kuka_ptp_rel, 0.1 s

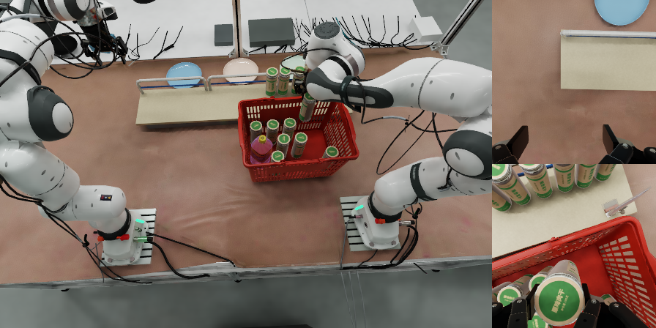R joints 18 -18 18 -134 -4 122 56, 399 -268 303, 14 -8 -99, -33 -94 3, 54. L joints -2 3 0 -96 0 93 -4, 549 496 398, -9 0 -100, 1 -100 0, 89. Camera -293 11 1165, 44 -1 -90, -6 -100 -2

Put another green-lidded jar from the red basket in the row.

R: PTP_REL {A1 0.59, A2 1.09, A3 0.09, A4 3.72, A5 -0.03, A6 -2.33, A7 -3.36}
R: GRIP(13.0)
L: GRIP(88.8)
